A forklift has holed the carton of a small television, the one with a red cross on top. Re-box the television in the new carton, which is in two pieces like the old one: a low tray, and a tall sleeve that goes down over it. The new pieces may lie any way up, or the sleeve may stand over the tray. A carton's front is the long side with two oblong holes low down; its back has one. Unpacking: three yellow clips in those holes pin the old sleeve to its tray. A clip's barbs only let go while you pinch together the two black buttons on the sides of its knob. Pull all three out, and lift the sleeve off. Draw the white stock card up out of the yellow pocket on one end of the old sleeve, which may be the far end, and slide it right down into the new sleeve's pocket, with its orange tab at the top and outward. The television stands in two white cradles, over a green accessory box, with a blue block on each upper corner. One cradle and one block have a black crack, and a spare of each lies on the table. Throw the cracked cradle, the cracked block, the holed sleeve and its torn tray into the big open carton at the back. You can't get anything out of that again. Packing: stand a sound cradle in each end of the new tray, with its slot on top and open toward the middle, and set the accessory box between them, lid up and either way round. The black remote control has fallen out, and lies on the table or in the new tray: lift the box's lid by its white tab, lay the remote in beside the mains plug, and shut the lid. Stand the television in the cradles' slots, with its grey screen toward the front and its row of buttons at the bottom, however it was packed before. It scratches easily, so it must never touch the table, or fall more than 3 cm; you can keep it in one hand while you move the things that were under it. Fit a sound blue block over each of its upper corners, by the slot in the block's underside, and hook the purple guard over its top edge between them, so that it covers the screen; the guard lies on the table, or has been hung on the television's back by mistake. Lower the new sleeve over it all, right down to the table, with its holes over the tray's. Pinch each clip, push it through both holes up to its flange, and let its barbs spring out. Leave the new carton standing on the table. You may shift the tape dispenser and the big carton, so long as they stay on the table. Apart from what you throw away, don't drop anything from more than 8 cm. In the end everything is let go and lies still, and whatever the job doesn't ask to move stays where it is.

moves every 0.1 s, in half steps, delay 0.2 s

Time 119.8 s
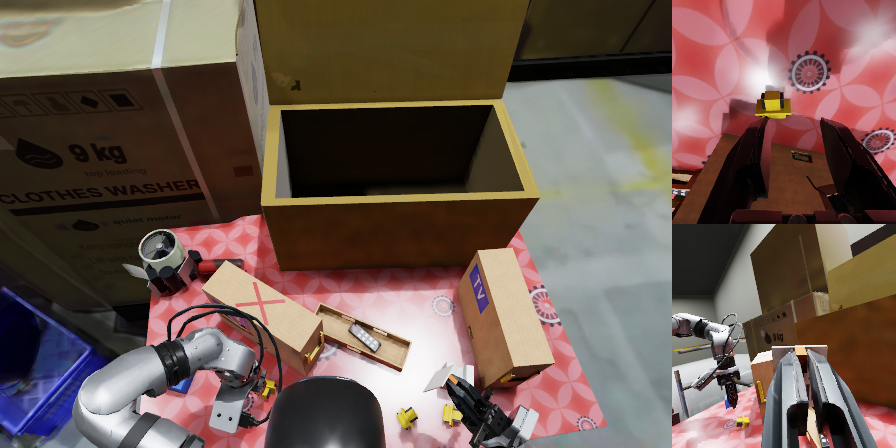C556 R542669288440450563564517575007e576662237 L452713294495600499403496525038e423640277

R567510485497542492494
R571512489493544491494
R573514491491544489494e476498458
R576512497487544485494e478492462
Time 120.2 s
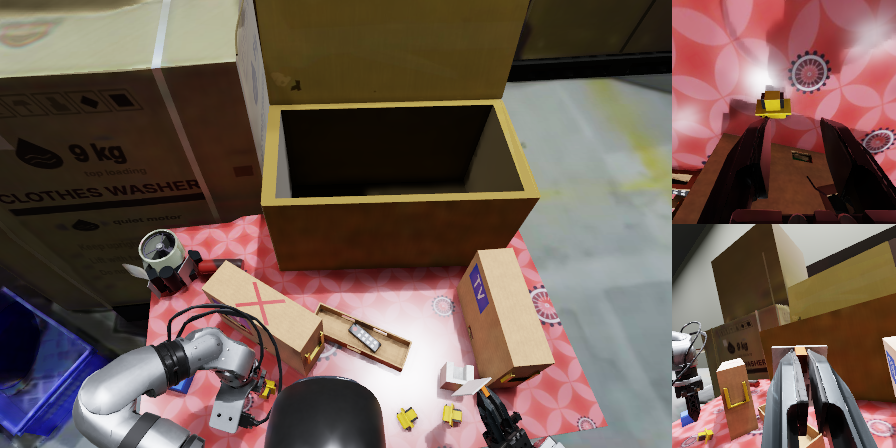C556 R554670285460449576582517555007e571663226 L452713294495600499403496525038e423640277

R572510501484540481494
R571506511480534476494
R572504513478534476494
R549502507484522481494e497482488
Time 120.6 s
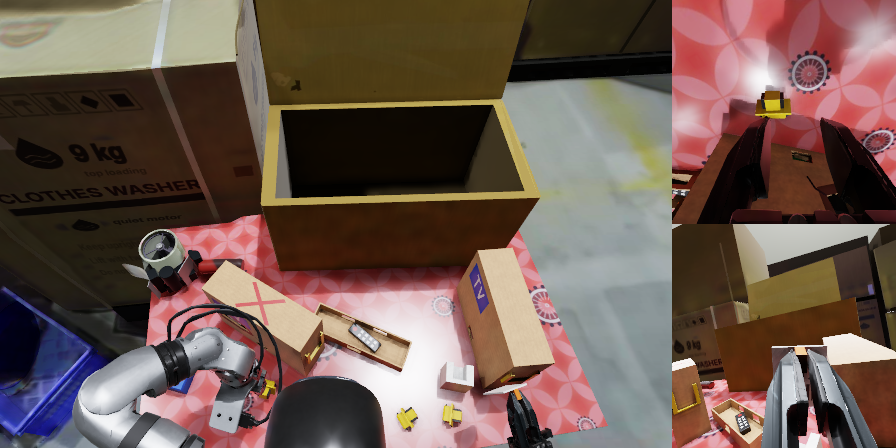C556 R567672285479457588595514529007e569662221 L452713294495600499403496525038e423640277

R539502512484516483494e495486486
R536504519482514484494
R533502525480512482494
R528502517485510485494
